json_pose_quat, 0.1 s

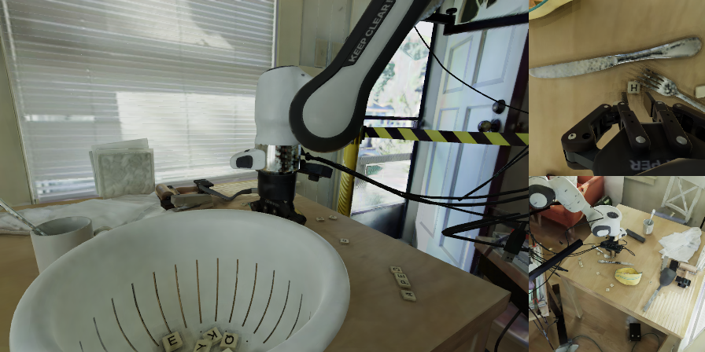R 585 -24 24, 0 -1 -100, -83 56 0, 30. Camera 498 451 291, 23 -95 -23, -97 -24 2
{"arm": {"position": [0.585, -0.024, 0.024], "rotation": [0.003, 0.466, -0.885, 0.002], "gripper": 0.030}}

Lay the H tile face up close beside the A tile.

{"arm": {"position": [0.585, -0.024, 0.017], "rotation": [0.002, 0.466, -0.885, 0.002]}}
